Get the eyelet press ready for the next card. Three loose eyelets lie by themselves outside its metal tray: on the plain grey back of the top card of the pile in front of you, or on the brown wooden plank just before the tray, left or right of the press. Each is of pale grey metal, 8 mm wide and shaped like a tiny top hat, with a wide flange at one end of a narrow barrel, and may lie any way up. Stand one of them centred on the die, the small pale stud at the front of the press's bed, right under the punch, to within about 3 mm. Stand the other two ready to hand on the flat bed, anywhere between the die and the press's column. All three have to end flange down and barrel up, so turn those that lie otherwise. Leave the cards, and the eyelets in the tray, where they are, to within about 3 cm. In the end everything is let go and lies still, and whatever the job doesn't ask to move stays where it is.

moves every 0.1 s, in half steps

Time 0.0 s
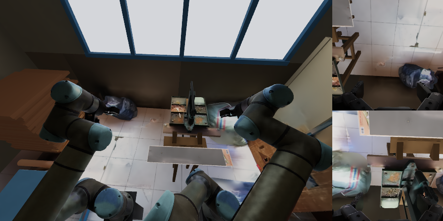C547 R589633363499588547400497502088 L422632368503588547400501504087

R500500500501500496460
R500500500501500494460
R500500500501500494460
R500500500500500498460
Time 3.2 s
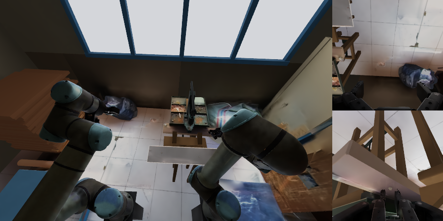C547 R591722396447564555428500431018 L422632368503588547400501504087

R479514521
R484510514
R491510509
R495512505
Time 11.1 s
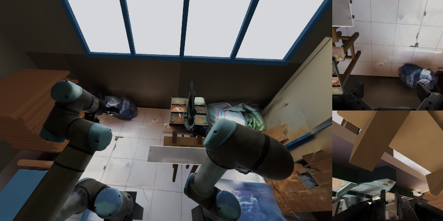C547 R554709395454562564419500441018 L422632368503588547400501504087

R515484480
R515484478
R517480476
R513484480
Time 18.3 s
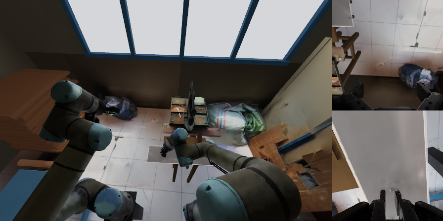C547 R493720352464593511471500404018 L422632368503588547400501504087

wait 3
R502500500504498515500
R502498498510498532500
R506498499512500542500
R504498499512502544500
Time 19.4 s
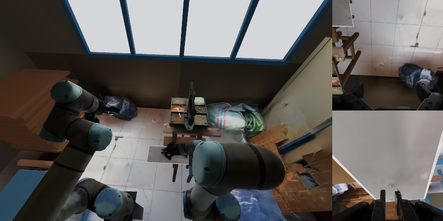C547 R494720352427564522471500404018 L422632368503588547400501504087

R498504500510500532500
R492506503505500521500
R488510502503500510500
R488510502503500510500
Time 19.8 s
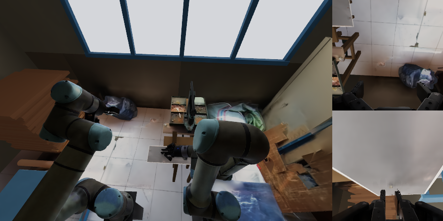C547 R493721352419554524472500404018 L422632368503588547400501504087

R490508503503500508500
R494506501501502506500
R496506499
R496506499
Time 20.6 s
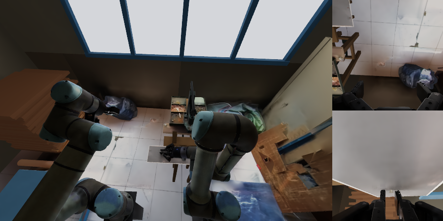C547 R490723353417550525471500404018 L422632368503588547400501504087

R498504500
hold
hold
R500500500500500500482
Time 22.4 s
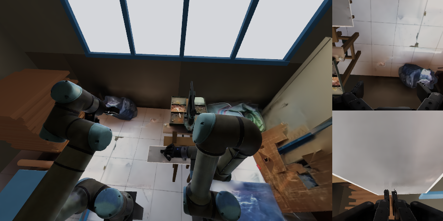C547 R491721353417550525471500404006 L422632368503588547400501504087

hold
hold
R500500500496500485494
R498500500492500471494
R496498501488498458494
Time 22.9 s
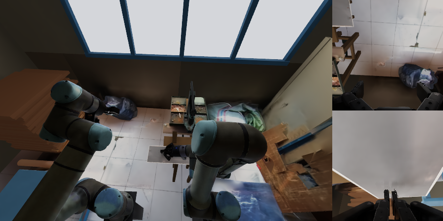C547 R491722353423560523471500404006 L422632368503588547400501504087

R496500501488500458494
R496500501488500458494
R496500499488500458494
R496500501488500458494
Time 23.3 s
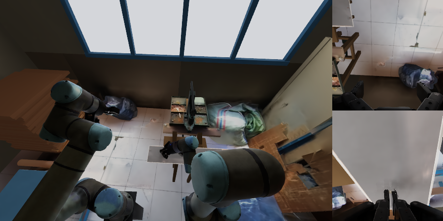C547 R491722353442580517471500404006 L422632368503588547400501504087

R496500501488500458494
R496502501489500460494
R498500502489500460494
R498502500488500458494
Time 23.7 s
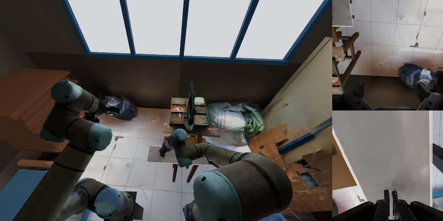C547 R490722353465593511471500404006 L422632368503588547400501504087

R498500500488500458494
R498502500488500458494
R498502500487500460494
R498504502488500458494
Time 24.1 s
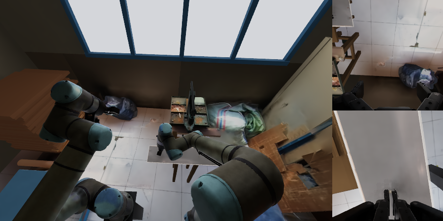C547 R490723353490599503471500404006 L422632368503588547400501504087

R498504500488500458494
R500502500488500458494
R500502500487500460494
R500502500487500460494
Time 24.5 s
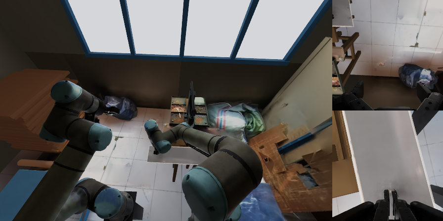C547 R490723353513599496471500404006 L422632368503588547400501504087

R498504500488500458494
R498504500492500471494
R500506500496498485494
R500506498499500496494
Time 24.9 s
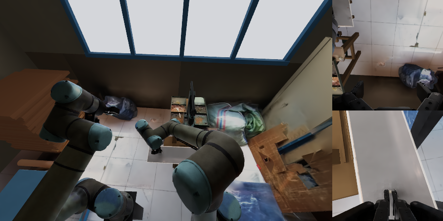C547 R490724353532594490471500404006 L422632368503588547400501504087

R500506500499500494494
R498504500499500494494
R500506500499498494494
R500504500
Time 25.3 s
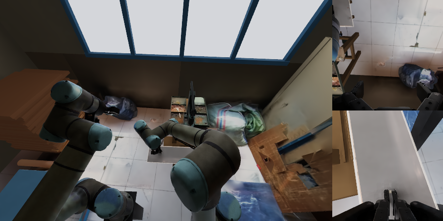C547 R490725353535593490472500404006 L422632368503588547400501504087

R500504500498500498514
R500500500500500498512
R498500500500500500512
hold
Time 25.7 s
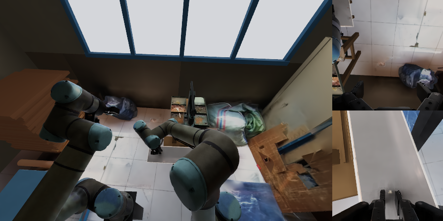C547 R490725353536593490472500404018 L422632368503588547400501504087

hold
hold
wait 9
R506500499504500515500
R510498497508500529500
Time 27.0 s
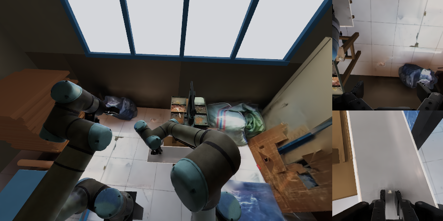C547 R490725353531594491472500404018 L422632368503588547400501504087

R514498498513500540500
R512496498513500540500
R508498499509500525500
R506502499505500521500
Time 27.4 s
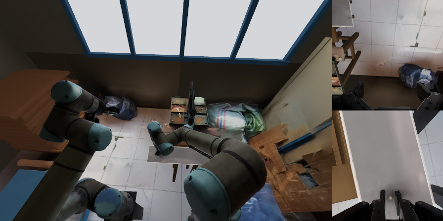C547 R493724353511599497471501404018 L422632368503588547400501504087

R504506499504500517500
R508508497505500523500
R504504499504500515500
R504502501503500506500
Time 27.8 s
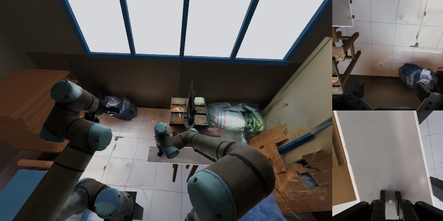C547 R494726352500600500471500404018 L422632368503588547400501504087

hold
R500500502500500500482
R498500500500500500482
R498500500500500500483
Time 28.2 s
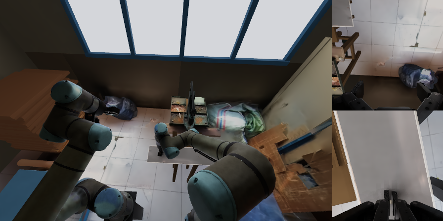C547 R494725352500600500471500404006 L422632368503588547400501504087

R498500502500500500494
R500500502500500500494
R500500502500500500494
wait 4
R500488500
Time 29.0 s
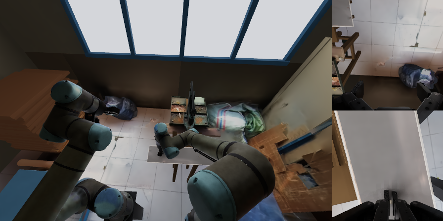C547 R494725352500600500471500404006 L422632368503588547400501504087

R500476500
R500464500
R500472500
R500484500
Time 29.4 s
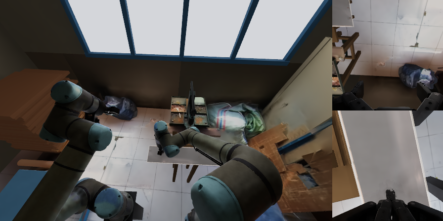C547 R494721352501600500471500404000 L422632368503588547400501504087

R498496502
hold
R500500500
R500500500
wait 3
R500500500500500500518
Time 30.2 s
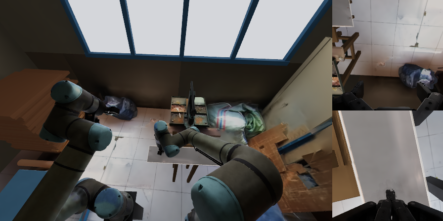C547 R494721352500600500471500404001 L422632368503588547400501504087

R500500500500500500518
R500500500500500500517
hold
hold
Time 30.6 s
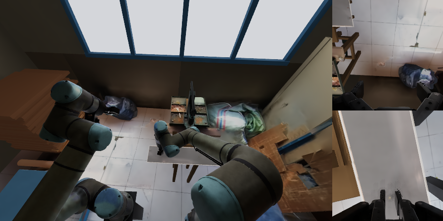C547 R494721352500600500471500404018 L422632368503588547400501504087

hold
R500508500
R500514500
R500520500
R502520498
R502516498
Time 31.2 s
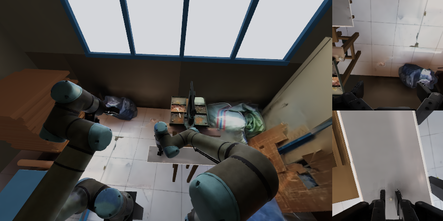C547 R494723353500600500471500404018 L422632368503588547400501504087

R502514498
R500514500
R502512498
R502508498
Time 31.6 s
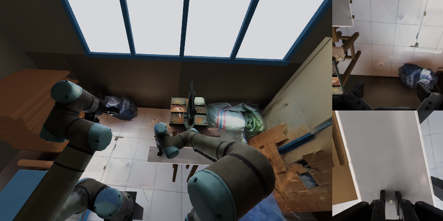C547 R494725353500600500471500404018 L422632368503588547400501504087

R502504498
R500502500500500500482
R500502500500500500482
R500502500500500500483
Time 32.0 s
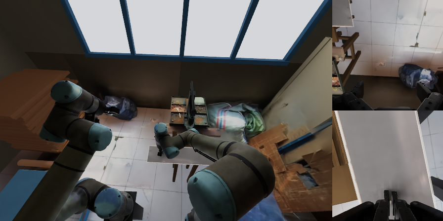C547 R494725353500600500471500404006 L422632368503588547400501504087

R500502498500500500494
R502500498500500500494
R500500498500500500494
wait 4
R500488500
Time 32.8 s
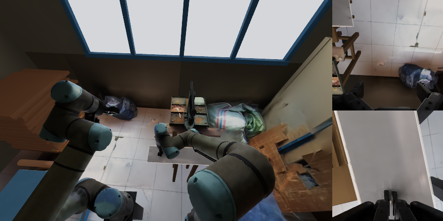C547 R494726352500600500471500404006 L422632368503588547400501504087

R500476500
R500466502
R499472504
R500484502
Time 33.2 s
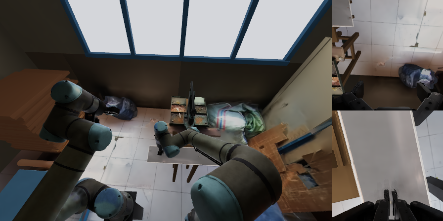C547 R494721352500600500471500404006 L422632368503588547400501504087

R500494502
hold
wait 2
R511496506499484494494
R523492509496470487494
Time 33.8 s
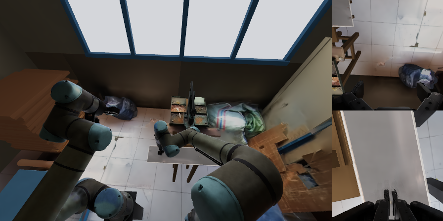C547 R495720353502600500476500403006 L422632368503588547400501504087

R521494507497472490494
R520496505497474490494
R523496505498470488494
R531492510499460482494
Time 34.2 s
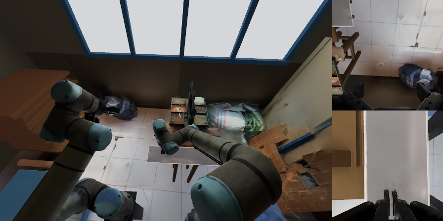C547 R499719354511599499496500400006 L422632368503588547400501504087

R531494510501458482494
R529494508503458482494
R531492508503458482494
R531492506503458482494
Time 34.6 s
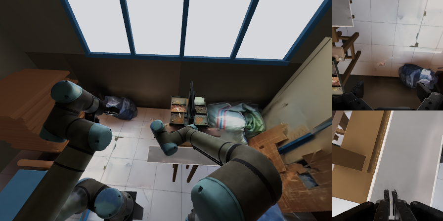C547 R505718356521598505522500402006 L422632368503588547400501504087

R531492508504458482494
R529494506506458483494
R529492508506458483494
R527492506508458485494
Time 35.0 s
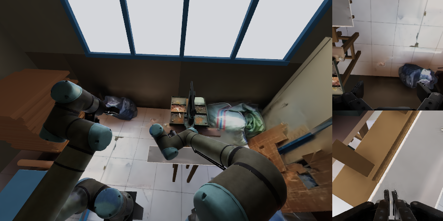C547 R510716358529594515547500412006 L422632368503588547400501504087

R527492508508460485494
R527494506510460485494
R529494506510460485494
R530494504512458486494
